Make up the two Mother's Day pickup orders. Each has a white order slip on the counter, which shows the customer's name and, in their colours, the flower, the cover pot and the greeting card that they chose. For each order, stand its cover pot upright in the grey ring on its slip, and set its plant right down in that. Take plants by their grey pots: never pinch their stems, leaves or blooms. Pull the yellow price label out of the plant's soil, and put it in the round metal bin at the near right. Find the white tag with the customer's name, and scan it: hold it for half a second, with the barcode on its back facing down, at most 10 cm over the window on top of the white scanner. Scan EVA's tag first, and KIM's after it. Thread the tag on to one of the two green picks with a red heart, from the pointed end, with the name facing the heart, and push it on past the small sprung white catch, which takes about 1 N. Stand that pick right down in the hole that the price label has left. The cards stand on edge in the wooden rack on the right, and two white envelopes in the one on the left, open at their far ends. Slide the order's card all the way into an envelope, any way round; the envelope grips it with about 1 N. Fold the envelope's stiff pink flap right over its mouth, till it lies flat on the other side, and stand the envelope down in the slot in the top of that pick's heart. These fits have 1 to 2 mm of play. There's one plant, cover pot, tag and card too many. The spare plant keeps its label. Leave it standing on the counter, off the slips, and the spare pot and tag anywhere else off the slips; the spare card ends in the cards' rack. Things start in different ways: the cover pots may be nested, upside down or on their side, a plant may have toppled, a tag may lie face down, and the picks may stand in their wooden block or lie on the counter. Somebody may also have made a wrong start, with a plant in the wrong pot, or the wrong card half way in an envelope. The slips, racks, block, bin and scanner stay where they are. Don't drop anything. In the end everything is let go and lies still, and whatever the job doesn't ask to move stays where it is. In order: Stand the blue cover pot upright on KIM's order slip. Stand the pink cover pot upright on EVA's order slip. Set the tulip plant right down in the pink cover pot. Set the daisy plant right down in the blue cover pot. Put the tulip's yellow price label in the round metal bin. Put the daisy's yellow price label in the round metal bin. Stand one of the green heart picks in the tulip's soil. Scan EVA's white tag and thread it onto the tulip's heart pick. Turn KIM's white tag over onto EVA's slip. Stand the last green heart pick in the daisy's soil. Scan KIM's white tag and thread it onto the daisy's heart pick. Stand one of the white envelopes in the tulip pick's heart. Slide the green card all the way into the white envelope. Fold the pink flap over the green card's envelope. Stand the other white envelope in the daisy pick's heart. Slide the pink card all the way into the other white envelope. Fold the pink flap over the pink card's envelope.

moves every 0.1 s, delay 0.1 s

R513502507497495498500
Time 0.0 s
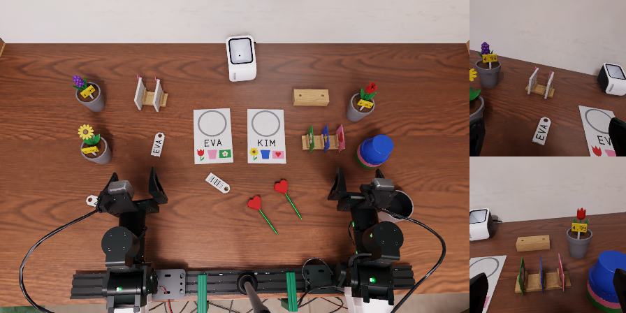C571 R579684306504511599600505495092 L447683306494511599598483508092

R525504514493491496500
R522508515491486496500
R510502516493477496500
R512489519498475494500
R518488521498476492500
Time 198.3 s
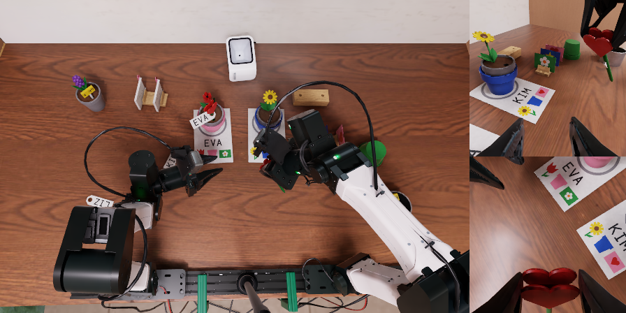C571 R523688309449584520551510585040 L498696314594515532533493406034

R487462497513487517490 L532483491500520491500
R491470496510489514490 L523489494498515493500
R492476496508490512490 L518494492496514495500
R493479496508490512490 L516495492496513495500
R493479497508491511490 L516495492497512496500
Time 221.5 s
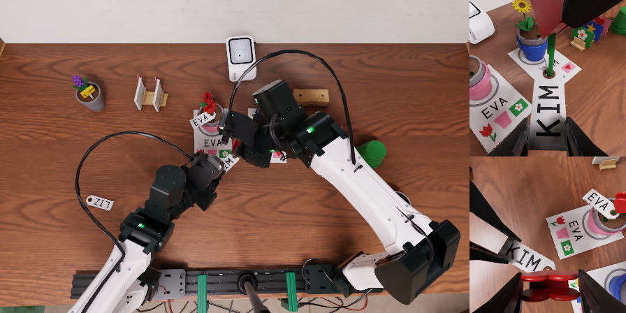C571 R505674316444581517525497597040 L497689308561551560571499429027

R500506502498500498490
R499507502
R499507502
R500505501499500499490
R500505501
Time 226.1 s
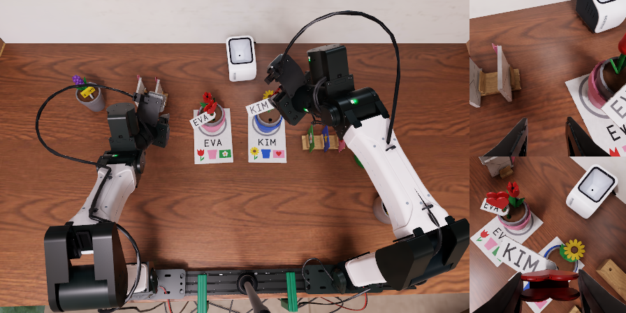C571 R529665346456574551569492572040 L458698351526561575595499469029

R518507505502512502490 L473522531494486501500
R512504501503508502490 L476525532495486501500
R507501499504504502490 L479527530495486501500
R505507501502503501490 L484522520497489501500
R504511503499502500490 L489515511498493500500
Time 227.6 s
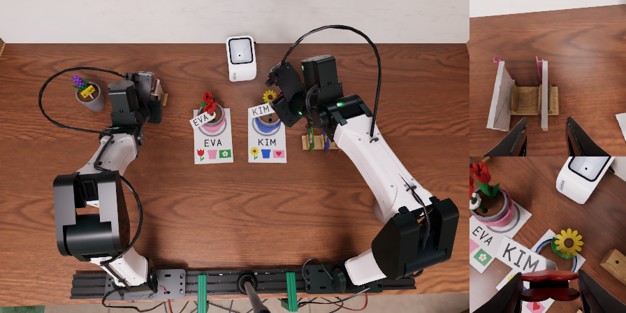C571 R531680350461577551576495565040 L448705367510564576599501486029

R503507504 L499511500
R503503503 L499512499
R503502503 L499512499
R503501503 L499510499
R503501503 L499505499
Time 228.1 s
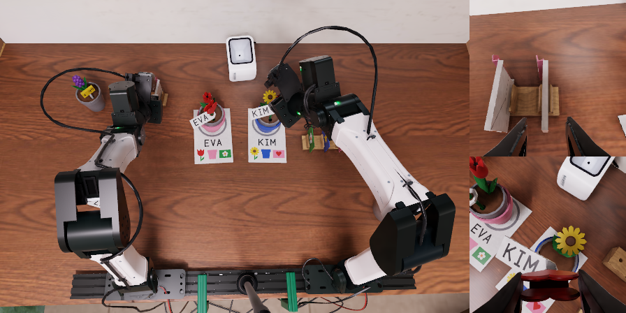C571 R531682350461578549576496565040 L448707368510564576599500487029

R503501503 L499503499
R503501503 L499502499
R502501502 L499503499
R502501502 L499502498
R502501501 L499502498
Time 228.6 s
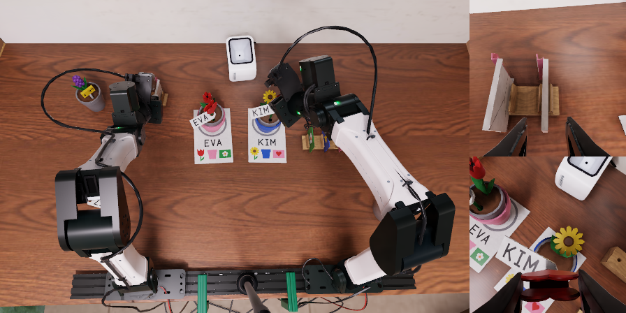C571 R532682351462578550576496565040 L448707368510564576599500487029

R502501500 L499502499
L499502499
L500501499
L500502499
L500502499
L500502499
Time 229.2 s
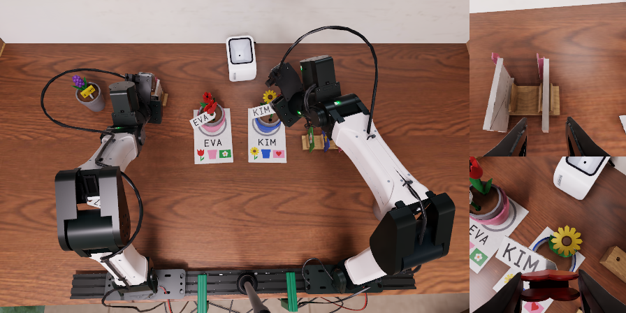C571 R532683351463578550577496564040 L448707368510564576599500487029

hold
L500502499
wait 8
R500502501
R500505502499500500490
R501507502
R500506502
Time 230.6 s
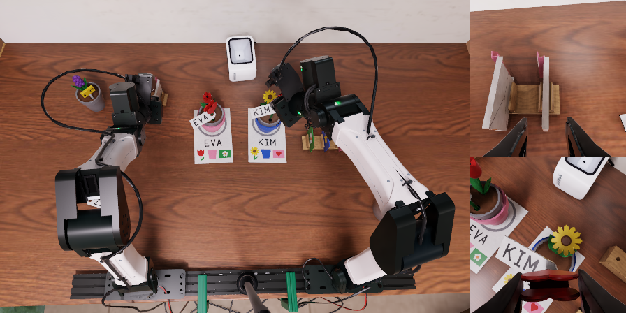C571 R532683351463578550577496564040 L448708368510564576599500487029

R500506501
R499505500
R499505500
R499505500
R499504500
R499504500
R499502500
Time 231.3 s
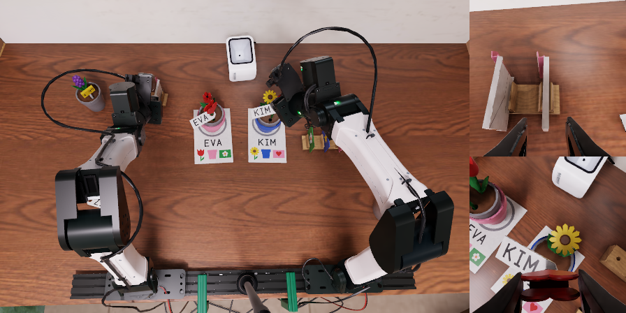C571 R533684352463578550577496564040 L448708368510564576599500487029

hold
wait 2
R499503500499499500490
R499506501
R499506501498500500490
R499506500
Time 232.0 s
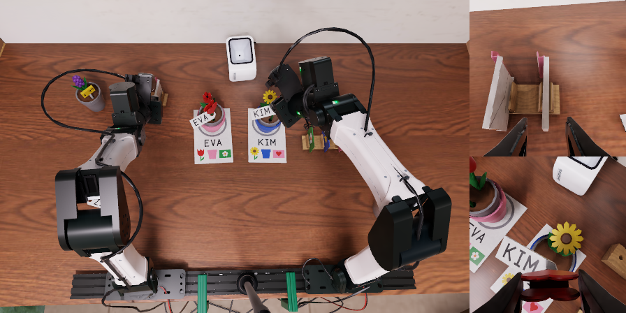C571 R533686352463579549577497564040 L448708368510564576599500487029

R499506500498500500490
R499505500
R499507501498499500490
R499508501
R499507501498500499490
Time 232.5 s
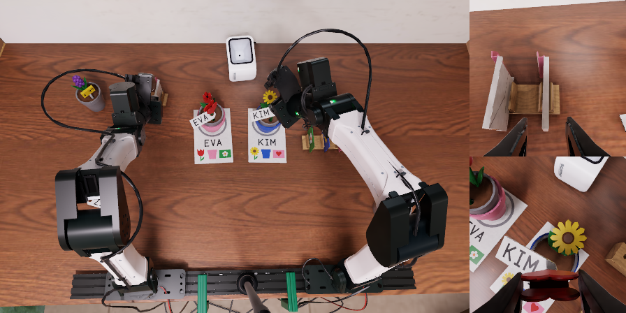C571 R532688352463580547577498564040 L448708368510564576599500487029

R500508501
R499508501
R499507501498500499490
R500508501
R499508502
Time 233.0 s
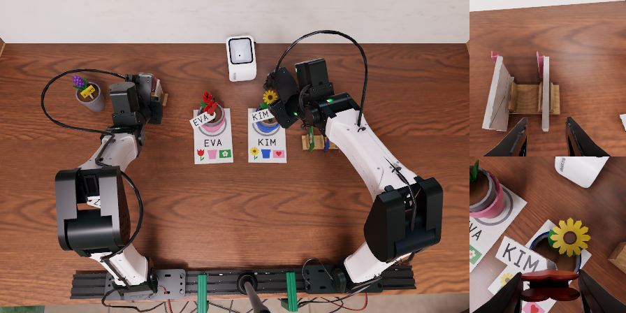C571 R532691352464582545577499564040 L448708368510564576599500487029

R499506501
R499507501498500499490
R499508501
R499507501
R499503501
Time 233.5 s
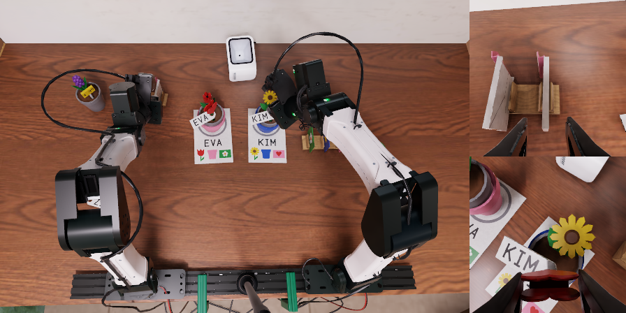C571 R532695353464583543577500564040 L448708368510564576599500487029

hold
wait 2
R499493499501500501523
R498486498503499502523
R500477495504499503519
R502469491505499503500
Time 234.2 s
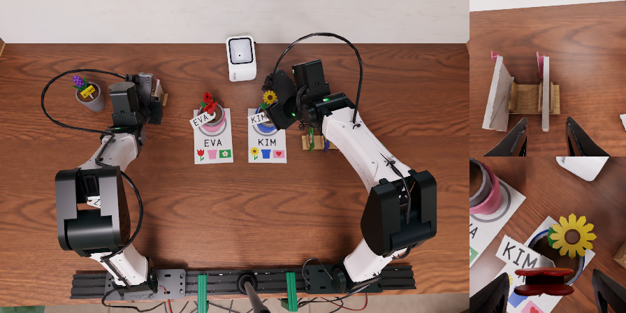C571 R532695353464583543577500564061 L448708368510564576599500487029

R507456485506500503500
R511447480507500503500
R517441478507507503500
R521440477507512503500
R526454477507518504463
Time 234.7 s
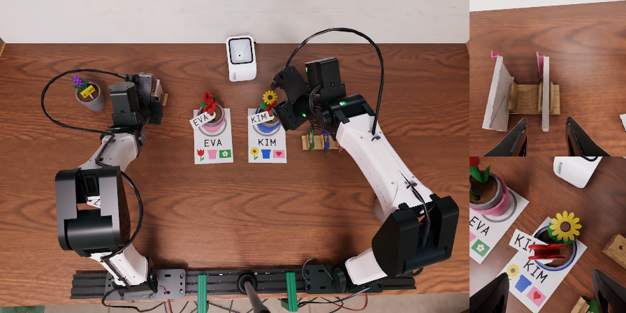C571 R535682347463580547578499562061 L448708368510564576599500487029

R532469478507523504463
R537490476506526503482
R539501476505526503500
R531502481503521502500
R530505483504520502500
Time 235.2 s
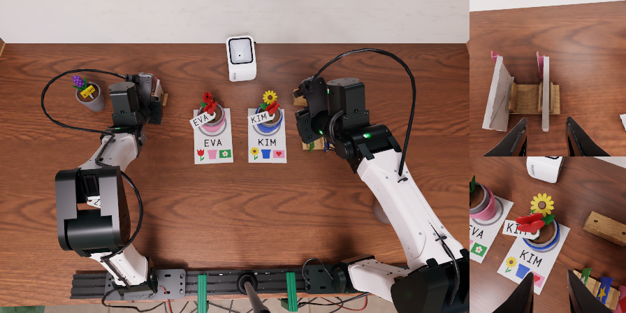C571 R546676338473575560591499541024 L448708368510564576599500487029

R530509483505519502500
R530513480504519502500
R528516483505518502500
R526521486505518502500
R527527485504519502500
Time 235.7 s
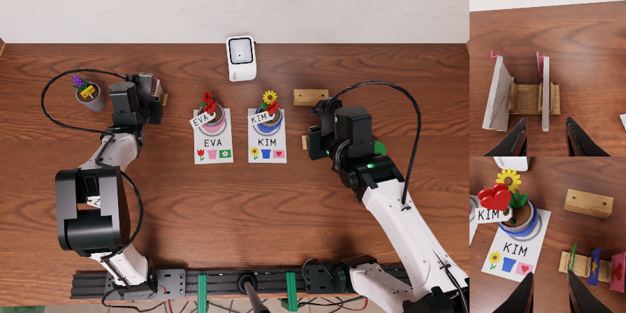C571 R555684331484572567597501523024 L448708368510564576599500487029

R521530489502516501500
R516529494502514500500
R511517498502510500500
R508518498500509500500
R506519499500508500500
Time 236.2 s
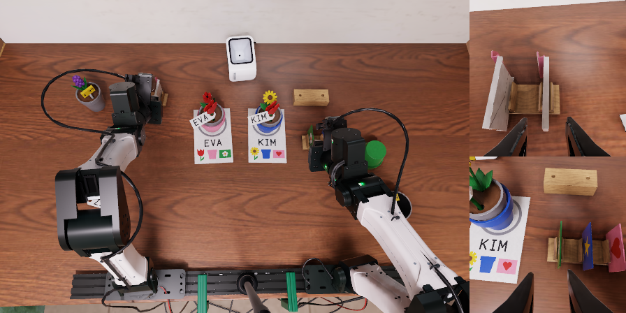C571 R561696328493571570600502509024 L448708368510564576599500487029

R506521499499507499500
R504517498499506499500
R503512500500504499500
R502509501501503499500
R503508502
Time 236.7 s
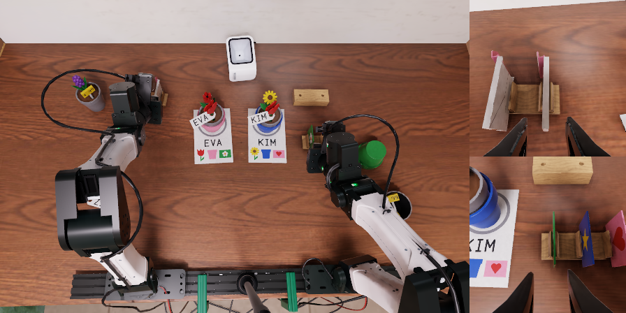C571 R562704329497571570600502502024 L448708368510564576599500487029

R503508501
R504507502
R504507502
R503506501500502498500
R503504500
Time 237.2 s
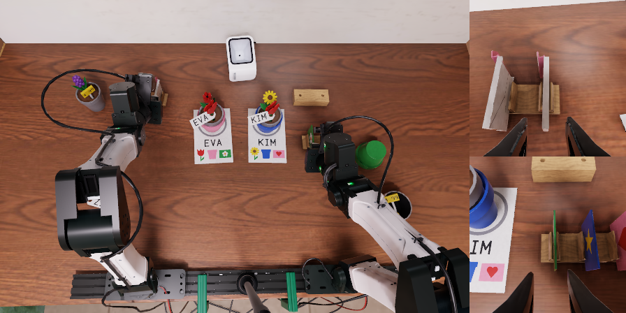C571 R562707330497571570600502502024 L448708368510564576599500487029

R503501499
R504499500
R504499499
R503499499
R503499500
R503498500
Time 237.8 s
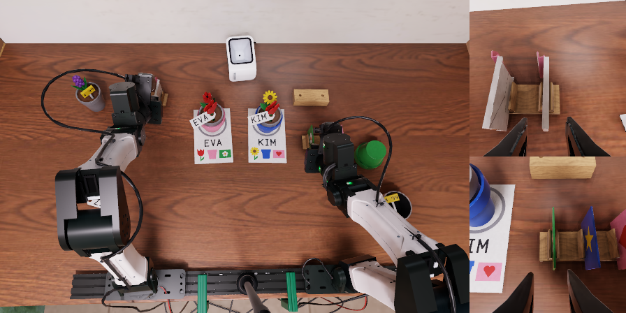C571 R563708330498572570600501501024 L448708368510564576599500487029

R502498500
R501498500
R500498500
R500497500
R500498500
